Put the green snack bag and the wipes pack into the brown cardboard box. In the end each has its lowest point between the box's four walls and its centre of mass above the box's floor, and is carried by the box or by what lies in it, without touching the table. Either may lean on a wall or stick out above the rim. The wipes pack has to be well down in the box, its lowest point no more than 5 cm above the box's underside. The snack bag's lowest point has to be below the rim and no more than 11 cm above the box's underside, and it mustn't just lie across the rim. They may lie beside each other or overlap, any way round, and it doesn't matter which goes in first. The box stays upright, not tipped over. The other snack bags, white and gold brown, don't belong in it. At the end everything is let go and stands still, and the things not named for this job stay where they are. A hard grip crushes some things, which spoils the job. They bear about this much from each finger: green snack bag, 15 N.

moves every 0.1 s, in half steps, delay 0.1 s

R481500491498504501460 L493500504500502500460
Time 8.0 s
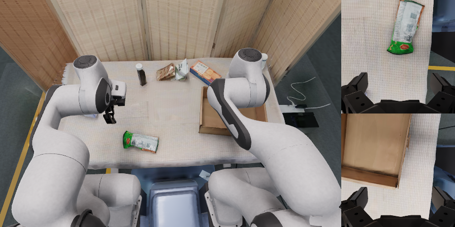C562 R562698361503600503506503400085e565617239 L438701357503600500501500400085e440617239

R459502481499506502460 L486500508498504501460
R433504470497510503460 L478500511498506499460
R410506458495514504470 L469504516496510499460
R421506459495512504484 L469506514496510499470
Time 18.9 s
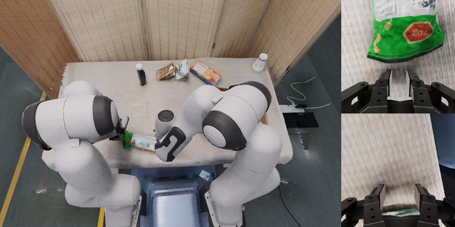C562 R489775341492599492472490404040e544619311 L427775359504600492479493402021e437616309

R476514503 L511512497
R470514505 L515512495
R468514503 L519512494
R470518503 L522512491
R471520500 L526512490
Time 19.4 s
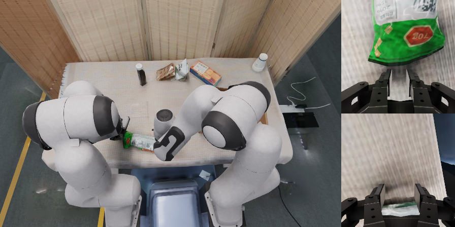C562 R487774342491599493473491404040e543619311 L428775359504600492478493403021e438616309

R473522502 L528512488
R473522502 L529512485
R472522504 L530512483
R474520504 L528512483
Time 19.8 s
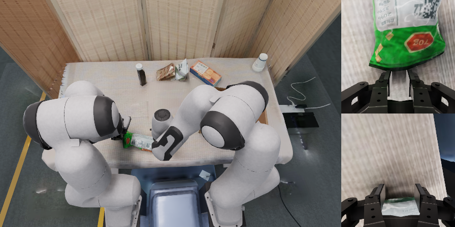C562 R485774342491599492473490404040e542620311 L429775360504600492477493403021e438616309

R476520505 L528512481
R478520504 L526512482
R478520504 L526512482
R478520504 L526512482
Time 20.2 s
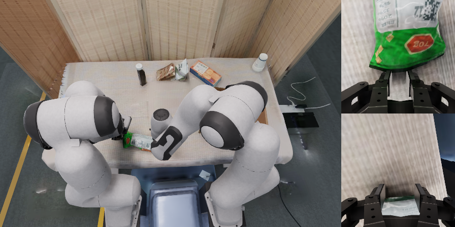C562 R484774342492599492473490404040e542620312 L430775360504600492478494403021e438616309

R478520504 L526512482
R480518504 L524512482
R480518504 L524512482
R480518504 L524512482494500500500
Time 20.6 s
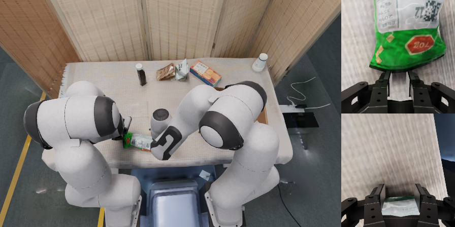C562 R484775342492599492473490404040e542620312 L430775360504600493479494403021e438615308

R482506503 L524504482494500500500
R482494503 L522496483494500500500
R484476503 L525478484494500500500
R487460504 L526460484
R496436507 L535438485494500500500
R504418513503502503500 L543422489
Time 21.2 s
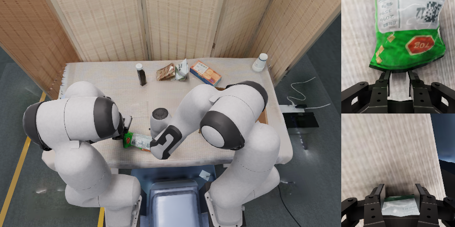C562 R484774342493599490472488405040e543619311 L431773360503600492479493402021e438615306

R522404518506500505500 L558412493496502499500
R537398520507500504500 L573410493
R529420514508498506500 L563436487496504501500
R516444510510496505500 L549462481494504502500
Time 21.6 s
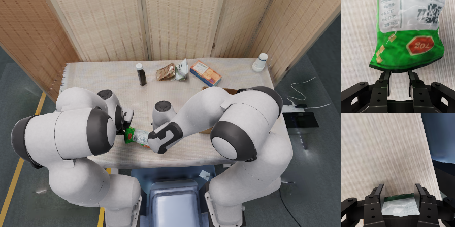C562 R488764344494599487469486406040e547614302 L436762363504600493479494402021e438611295

R499466504508496506500 L532486476492504502500
R488482502506496507500 L521500473492502502500
R484488501504496507500 L517506472492502502500
R484488503504496507500 L517506474492502502500
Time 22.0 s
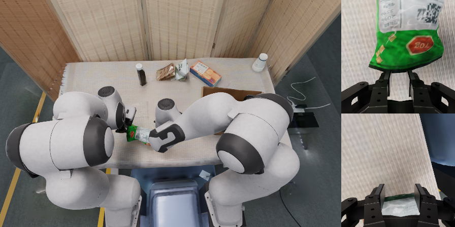C562 R491760344494599489469488406040e549612295 L439758363505600494478495403021e438610290

R483488505504496507500 L518504476492502502500
R483488505504496507500 L518504476492502502500
R483488505504496507500 L518504476492502502500
R492480507504496507500 L525498480492502502500
R500474508504498507500 L535490483492502502500
R514464512504498507500 L550480487494504502500
R528454517506498507500 L563470494494504502500
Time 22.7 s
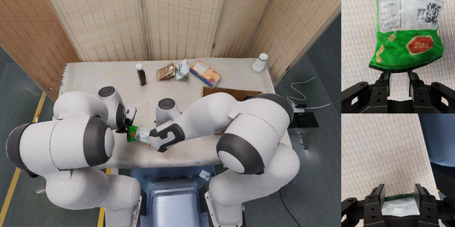C562 R492759344494599488469487406040e549612294 L439758363505600493478494403021e439610289

R542446523508498506500 L577462500494504502500
R554440526510500505500 L589458503494506502500
R562440527510500505500 L600458507494506502500
R569442527511500507500 L607460508492506502500
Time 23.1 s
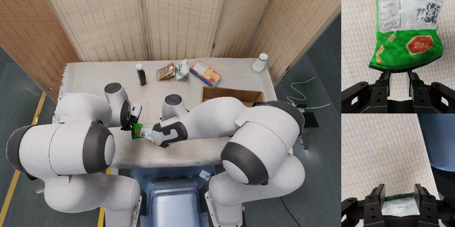C562 R500755346494599488468486406040e552610287 L447753365504600493477495403021e440609287

R550454520509500508500 L586472501492504502500
R551458522509500508500 L589476503492504502500
R552460522509500508500 L591478504494504502500
R541464519507500508500 L578484502494502500500
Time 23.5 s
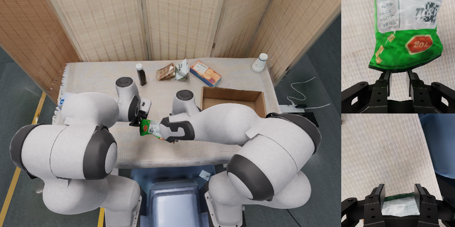C562 R511751348494599489467487407040e554609279 L458749368503600493475494403021e441609285

R550464520507502508500 L588484507492504500500
R557464523506502507500 L597486509492504500500
R545470518506500507500 L586492508492502500500
R554472519508500506500 L596496513492502500500
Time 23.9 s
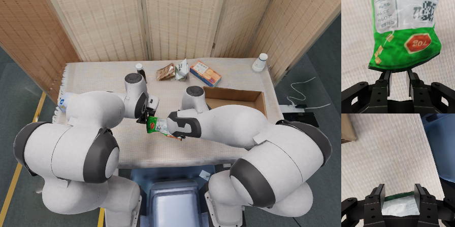C562 R521748351494599489464487407040e556609275 L468745370503600494472495404021e443609285

R560472520508500506500 L603500517492502500500
R546476515507498504500 L589504513492502500500
R555474517507498504500 L599504516491502498500
R562474519507496502500 L606504518491502498500
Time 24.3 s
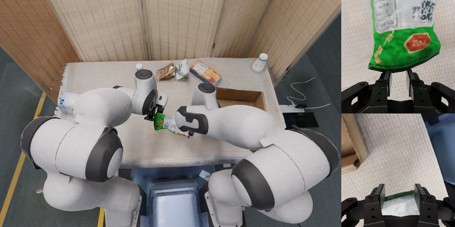C562 R530746354492599489462487409040e558609272 L478743373502600494471495405021e445610288

R549476517507496502500 L592506514491502498500
R558476518507496502500 L599506516492502500500
R562478519507496502500 L606508518492502500500
R550480514507496502500 L592508514492502500500
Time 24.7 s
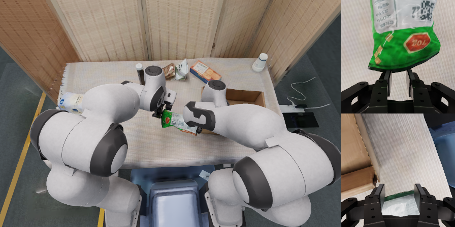C562 R540744356492599490460487409040e559609271 L488741376503600494469495405021e447610292

R555480517507496502500 L601510518492502500500
R560480518507496502500 L606510520492502500500
R546482515505496503500 L591510517492502502500
R553482516505496503500 L598510521492502502500
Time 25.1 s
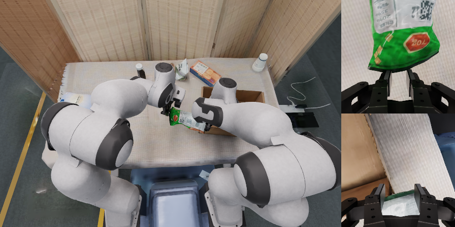C562 R551744358492599491459488410040e559609271 L499741379503600493468494405021e450612297

R558482518505496503500 L603510523494504502500
R543482518505496503500 L590510521495502504500
R550484520503496503500 L595510524495504504500
R555486523 L602510526495504504500
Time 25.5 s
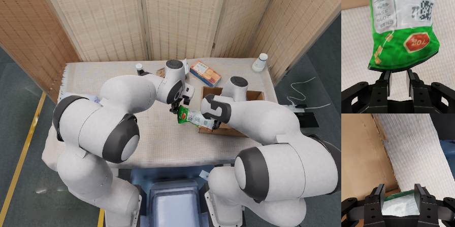C562 R561743360491599492457489411040e560609271 L509741381504600492466493406021e454614302

R542488521501494504500 L587512524
R549492523501494504500 L593514526
R554496526501496504500 L600516528497502505500
R540500523499494502500 L587514524
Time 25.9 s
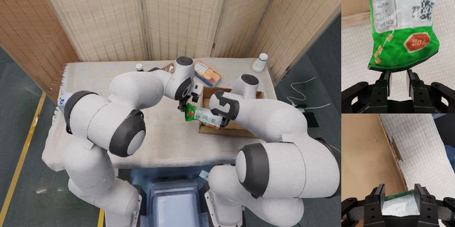C562 R571741362491599493455490411040e561609272 L520740384504600491465493407021e458617307

R547504525499494502500 L594514528497504505500
R555506529497494505500 L601514530
R542506527497494505500 L587514526
R548508527497496505500 L596514528499502502500
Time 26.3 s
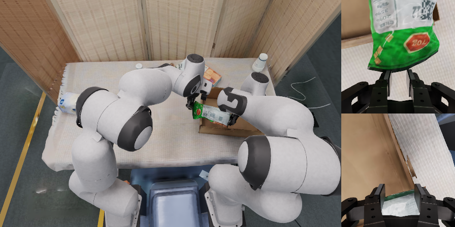C562 R581740364492599494454491412040e563608275 L530740387503600491463492407021e462621312

R555508529497496503500 L601516530
R541508525499494502500 L587514526499502502500
R548508527499494502500 L596514528
R554508528497494505500 L601514530497504503500
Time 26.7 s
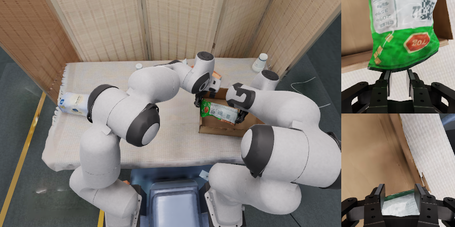C562 R590740366492599494452491413040e565608279 L539740390503600491462493408021e466624316

R541508525497494505500 L589512525
R545508526497494505500 L592514527
R542510527499494502500 L590514527
R539510526499494502500 L587514526499502502500
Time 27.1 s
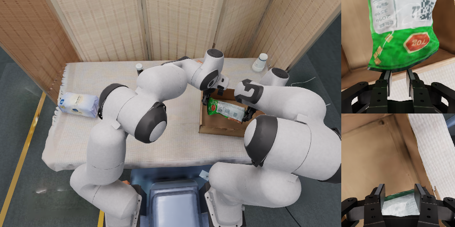C562 R600740369491599494451491413040e568609283 L549740393503599490460492409021e471630320

R523508520499494502500 L569514521
R516508520497494505500 L564514518
R510508518497492505500 L557512516
R508508519497492505500 L555510515
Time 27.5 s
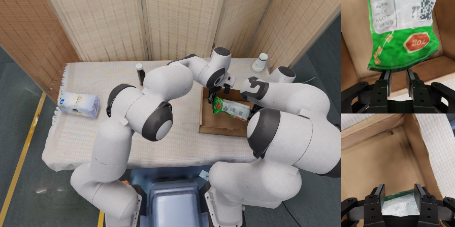C562 R608740371491599494450491414040e571609287 L558741396503599489459491409021e476636324

R507508517499492504500 L552510514
R502508514499492504500 L550510512
R500508513499492504500 L547510511501500502500
R498508513497492505500 L545510511
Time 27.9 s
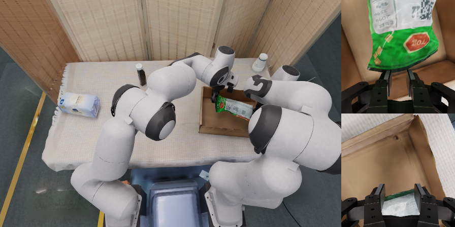C562 R612740372491599494449491414040e572610289 L562741397502599489458491410021e478639325

R498508513497492505500 L545510511
R496508514497492505500 L541510511
R491508511499492504500 L536510508
R484508509499492504500 L531510505
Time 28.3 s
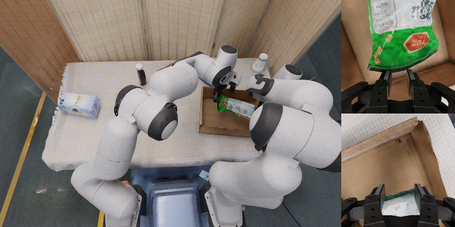C562 R615740373491599494449491415040e573610290 L565741398502599489458491410021e480641326

R481508508499492504500 L526510505
R480508508499492504500 L524510503
R480508508499490504500 L524510503
R480508508499490504500 L524510503
R480508508499492504500 L524510503
R480508508499492504500 L524510503
R478520509499492504500 L524520503
R478530509499492504500 L525532505
R478548509499492504500 L525550505
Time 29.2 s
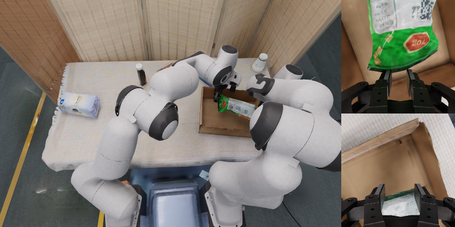C562 R615741372491599494449490415040e573610291 L565741398502599489458491410021e481642327

R478562511499492504500 L525564507
R479580513501492504500 L526580509
R477592513501492504500 L524590510
R474600512503494503500 L522596510
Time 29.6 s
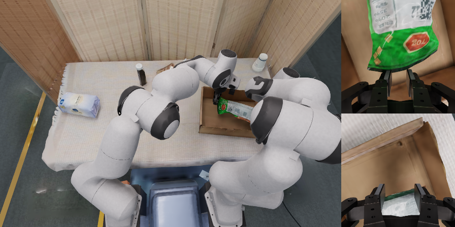C562 R616747372491599492449489414040e575612296 L566749398502599488458490410021e482645328

R470604511504494505500 L520600511
R469600509504496505500 L518594511
R467592510504496505500 L518586511
R469566509504496505500 L519560513507500502500
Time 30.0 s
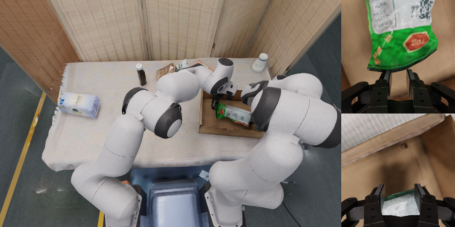C562 R616761372492599492450489414040e579615306 L566762397502599487458489410021e484651331

R470554511504496505500 L519550513507500502500
R472546511504494505500 L519542515506500500500
R474534512504494505500 L520532517506498500500
R482524510504494505500 L513522521506498500500
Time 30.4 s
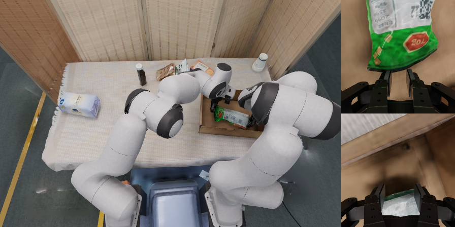C562 R616768372492599492450489414040e581618312 L565769397501599487458489410021e485654333

R489516505504496505500 L506514525506498500500
R489510505504496505500 L506510525506500500500
R496508501504496505500 L498508530
R502508499504496505500 L494508529
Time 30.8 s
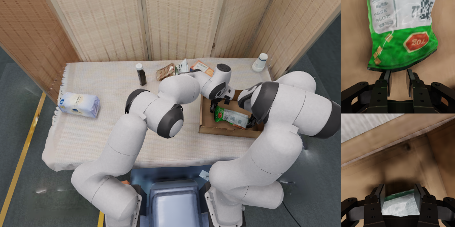C562 R616770372492599492450489414040e582619313 L565770397502599487458489410021e485655333

R503508497504496505500 L488508531
R507508496504496505500 L483508532
R510508493 L479508534
R512506492 L475508535
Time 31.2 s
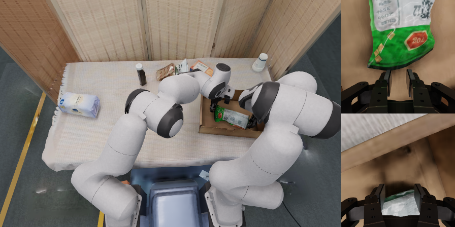C562 R617770371491599492451489414040e582619313 L565770398502599488458490410021e485655333

R508506493 L478508530
R505506496 L479508527
R501506498 L482508524
R500506500 L484508524
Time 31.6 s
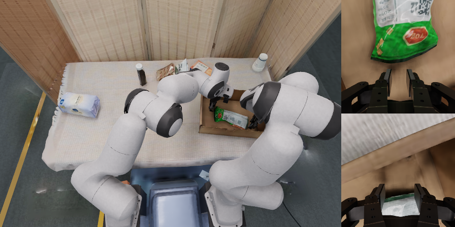C562 R618770370491599492451489413040e583619312 L564770399503599488459490409021e485655333

R498506501 L484508522
R498506501 L484508522
R500506500 L485508521
R499506498 L490508516
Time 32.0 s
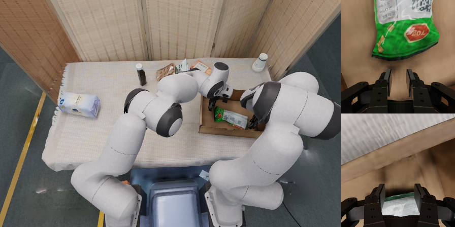C562 R618770371490599493452489413040e583619312 L563770401502599489458491410021e484655334

R501506498 L497508509
R502506499 L502508506
R502504499 L505506503
L504504501
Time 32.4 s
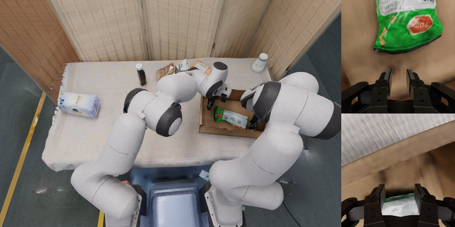C562 R618770370489599493452489413040e583619313 L562771402501599490458491410021e484655334

L504502501
L504500499
L504498499
L503498497
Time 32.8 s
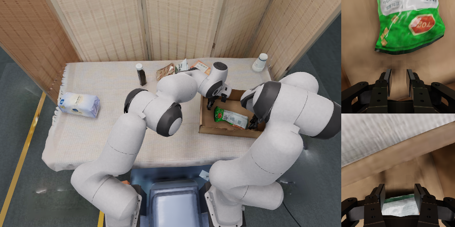C562 R618770370489599493452489413040e583619313 L562772403501599490458491410021e484656334

L503498497
hold
hold
hold
